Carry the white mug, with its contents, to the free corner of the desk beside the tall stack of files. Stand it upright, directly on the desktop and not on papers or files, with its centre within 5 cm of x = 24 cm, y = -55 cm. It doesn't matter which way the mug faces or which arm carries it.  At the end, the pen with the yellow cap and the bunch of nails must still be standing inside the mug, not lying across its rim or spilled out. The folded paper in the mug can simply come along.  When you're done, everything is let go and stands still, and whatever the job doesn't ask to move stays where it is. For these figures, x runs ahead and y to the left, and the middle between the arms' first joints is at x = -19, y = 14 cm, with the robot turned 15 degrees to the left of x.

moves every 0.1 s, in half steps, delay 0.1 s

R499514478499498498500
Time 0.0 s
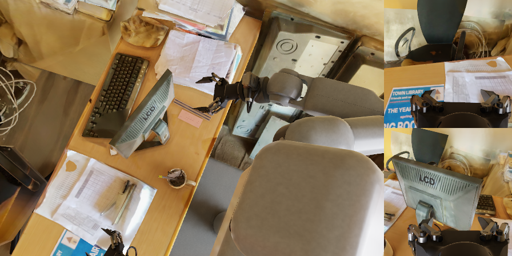C576 R499779346419558511513499599090e642710301 L415812231427555541551503586090e546767158

R498530455500496496500
R496546424498492492500
R497556405497490490500
R497564392497490490500
R496568386497490490500
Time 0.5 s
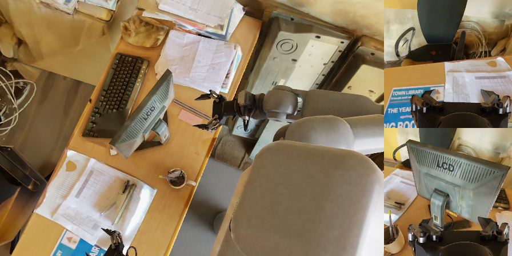C576 R499789331422562508508497600090e642711303 L415812231427555541551503586090e546767158

R493568380494488490500
R493566380494488490500
R492566383497488490500
R492566383495490491500
R492560392496492493500
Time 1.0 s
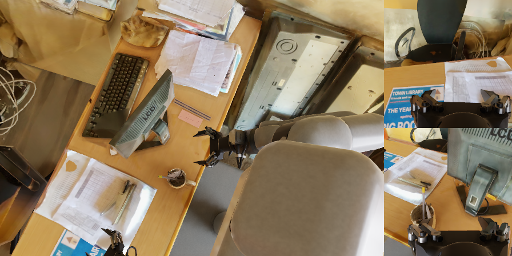C576 R498808300429571500497498600090e638721305 L415812231427555541551503586090e546767158

R491556402496492493500
R494544423496494493500
R493532442498496497500e490538441
R494516469e498520448
R499506489
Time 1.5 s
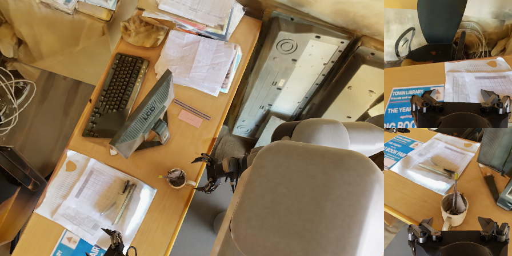C576 R498819283433574495492500600090e635732300 L415812231427555541551503586090e546767158

hold
hold
hold
R483512503
R466524505
R448536506e463566454
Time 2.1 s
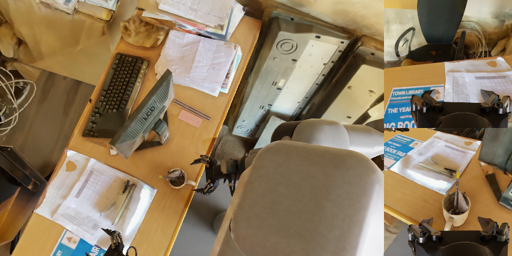C576 R496820284433574495492500600090e633735297 L415812231427555541551503586090e546767158

R442544503e454572443
R446546505
R451542502
R464534497e465540467
R471526498e473530460
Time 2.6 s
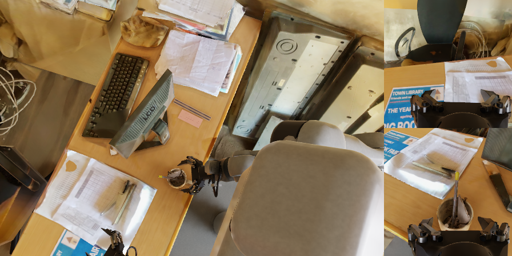C576 R483832284433574495491499600090e624749289 L415812231427555541551503586090e546767158

R484512500
R492502502
hold
hold
hold
R498500501500500500460
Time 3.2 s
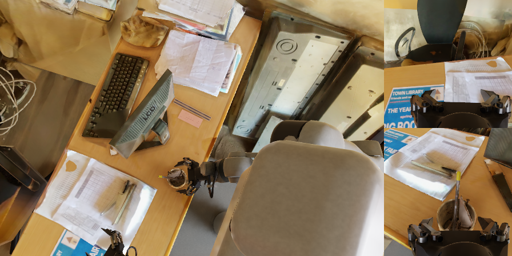C576 R482834284433574495492500600090e621752285 L415812231427555541551503586090e546767158

R498500501500500500460
R500500500500500500460
R500500500500500500460
R500500500500500500460
R500500500500500500460
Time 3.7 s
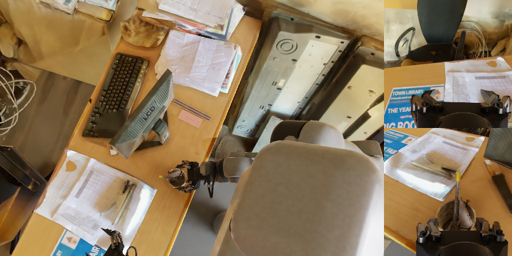C576 R481833284433574495492500600068e621752285 L415812231427555541551503586090e546767158

R500482500
R500466500
R502438508
R508424518e519478494
R526430554501504502490e532462496
